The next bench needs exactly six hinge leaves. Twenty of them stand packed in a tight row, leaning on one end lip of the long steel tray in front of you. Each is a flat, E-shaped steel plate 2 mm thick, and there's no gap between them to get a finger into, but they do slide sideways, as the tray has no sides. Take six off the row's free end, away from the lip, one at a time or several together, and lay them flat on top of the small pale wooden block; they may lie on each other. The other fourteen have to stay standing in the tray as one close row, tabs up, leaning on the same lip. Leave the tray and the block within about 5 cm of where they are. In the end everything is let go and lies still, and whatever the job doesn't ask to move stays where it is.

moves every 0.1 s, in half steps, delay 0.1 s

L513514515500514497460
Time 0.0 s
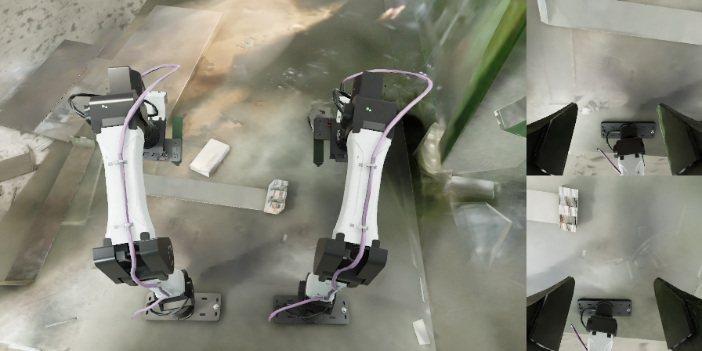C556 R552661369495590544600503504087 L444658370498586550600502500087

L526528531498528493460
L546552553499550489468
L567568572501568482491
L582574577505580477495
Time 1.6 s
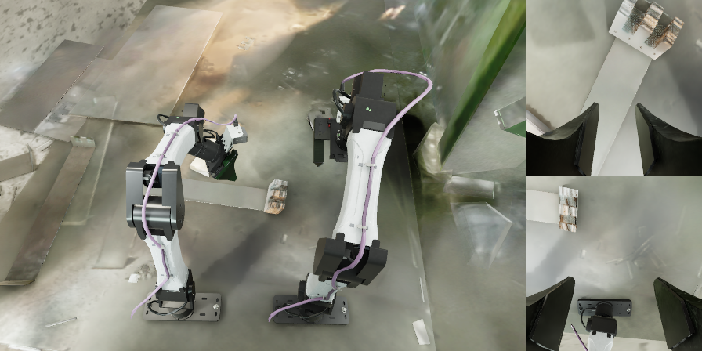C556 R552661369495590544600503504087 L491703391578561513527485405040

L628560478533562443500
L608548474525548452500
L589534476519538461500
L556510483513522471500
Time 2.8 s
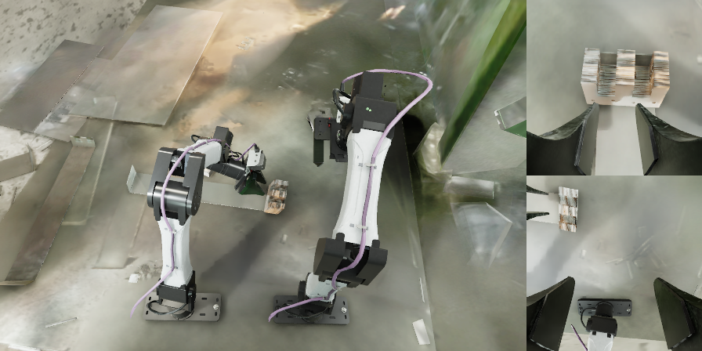C556 R552661369495590544600503504087 L513716387593536491489501401040

L504496493
L501498493
L500500494
L498500496
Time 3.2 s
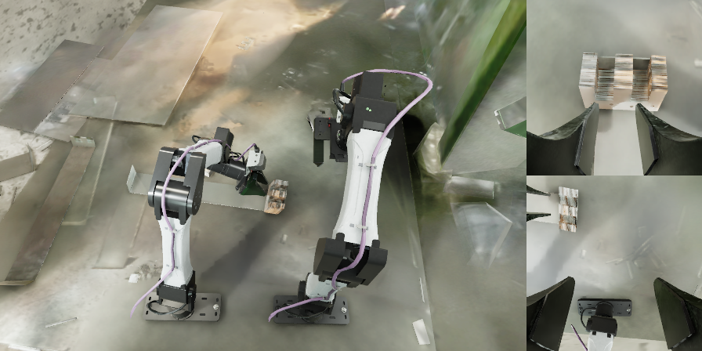C556 R552661369495590544600503504087 L514715386593534490489501401040

L497500497
L498500496
L497500497
hold
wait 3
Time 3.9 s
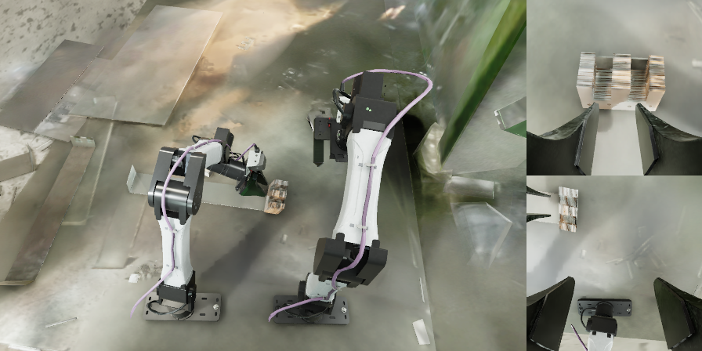C556 R552661369495590544600503504087 L514715385593534489489500401040

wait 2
L504502501
L510504504506502500500
L516506503507504498500
L519508503507504498500
L519510503507504498500
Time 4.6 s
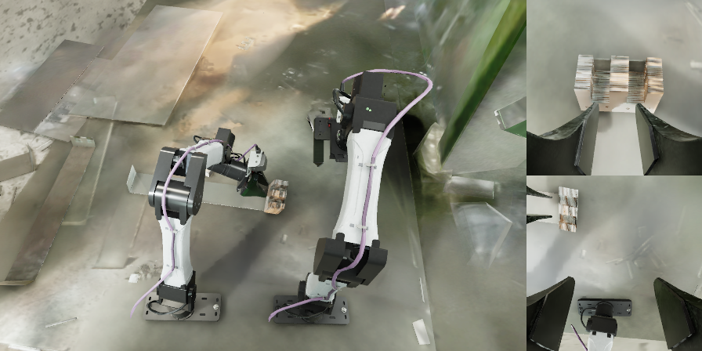C556 R552661369495590544600503504087 L515715385593534488487500401040

L517512505507504498500
L517516505
L519518503504504498500
L516518506
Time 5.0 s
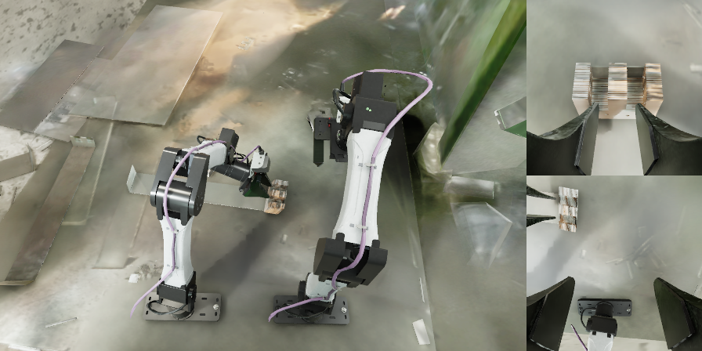C556 R552661369495590544600503504087 L517716384593534486485501401040

L516518503
L517518505501502499500
L516516503
L514518499497502500500
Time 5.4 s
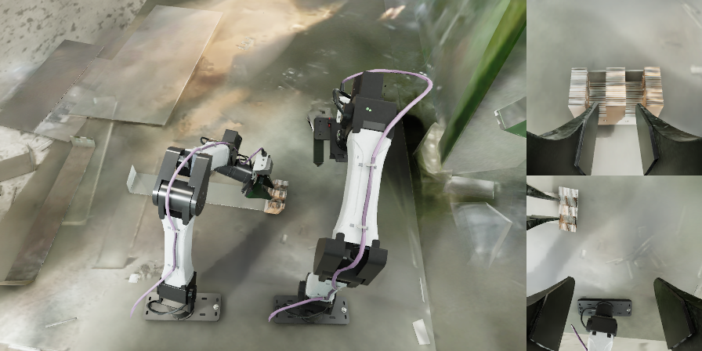C556 R552661369495590544600503504087 L519717383593534484483502401040

L510516501
L507514504
L506510505
L505510507
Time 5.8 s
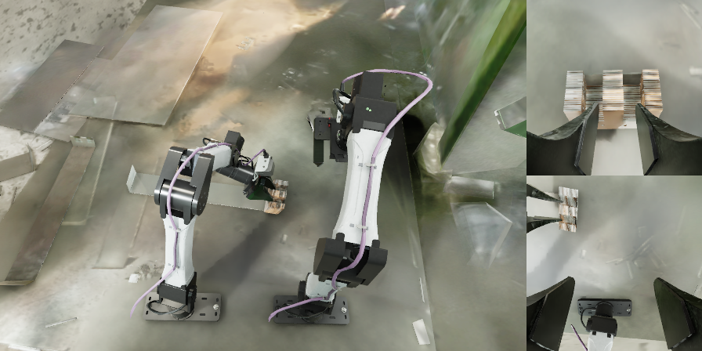C556 R552661369495590544600503504087 L520718382593534483482501402040

L505510507
L505508507
L505506507
L505502507
L503500506
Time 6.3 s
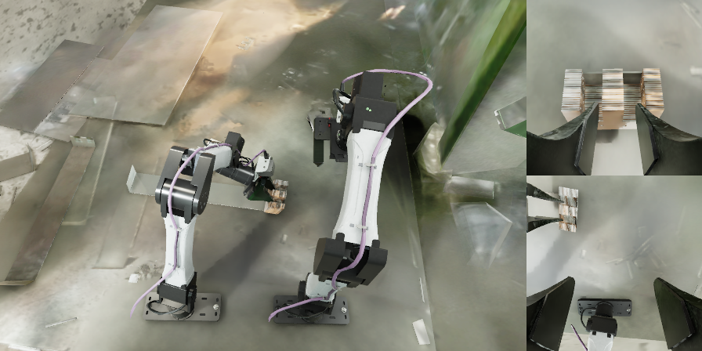C556 R552661369495590544600503504087 L520719382593534483482499402040

L502500504
hold
hold
hold
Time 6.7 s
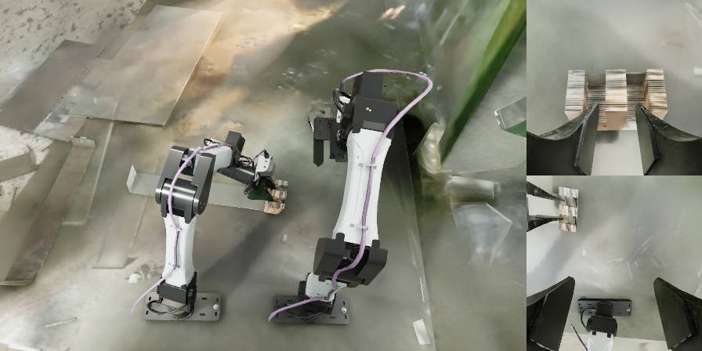C556 R552661369495590544600503504087 L520719383593534484482500402040

hold
L500498500500500500460
L500498500500500500460
L500498500500500500479
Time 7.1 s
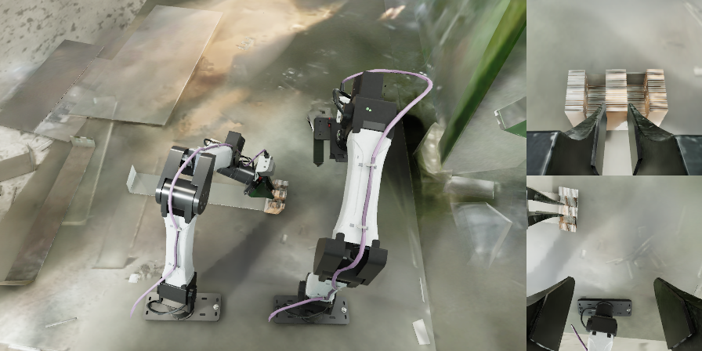C556 R552661369495590544600503504087 L520719383593534484482500402022

L500498500500500500479
L500498500500500500479
L500494500
L500490500
L500482500
L500472500
L500464500
L500458500
L500458500
L500460500
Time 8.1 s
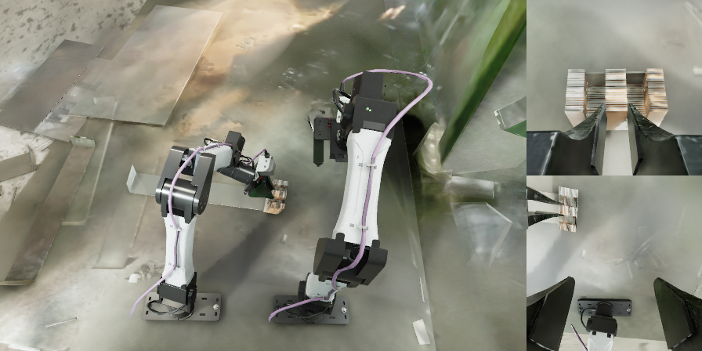C556 R552661369495590544600503504087 L520719383592535483483499402022

L503460500
L503460500
L503460500
L501460501
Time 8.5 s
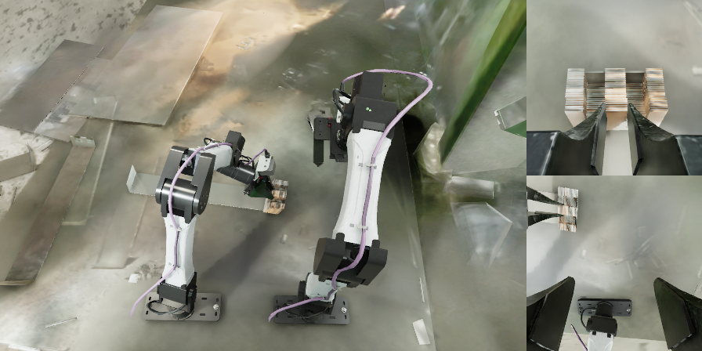C556 R552661369495590544600503504087 L520719383592535483483499402022

L503460503503500494490
L504464504505500494490
L504468504505500494490
L504476504505500494490
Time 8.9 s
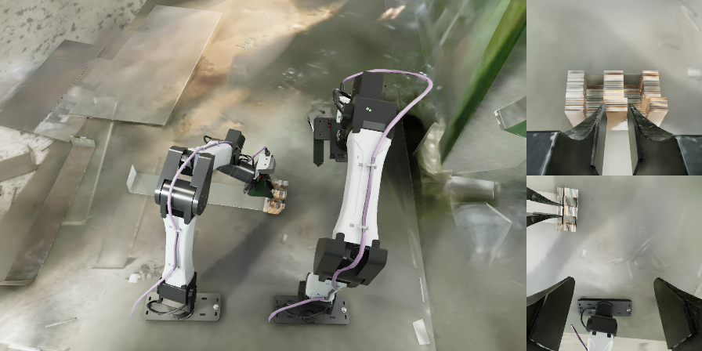C556 R552661369495590544600503504087 L520716383592535483483498402022

L503486503
L503496500
hold
hold
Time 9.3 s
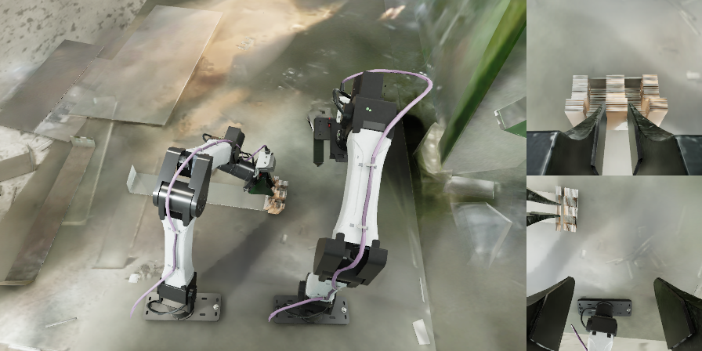C556 R552661369495590544600503504087 L520714383592535484483500402022

hold
hold
hold
L500504503
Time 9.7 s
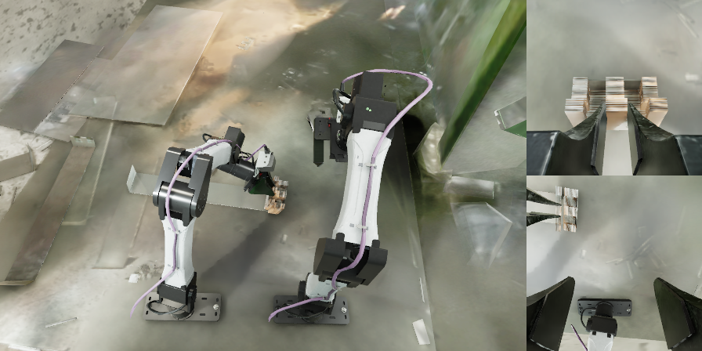C556 R552661369495590544600503504087 L520714383593534483483500402022

L500504503
L489496509502498507490
L478486515504496514490
L459480533510494525490
L441476547515492538490
L417482565520492553490
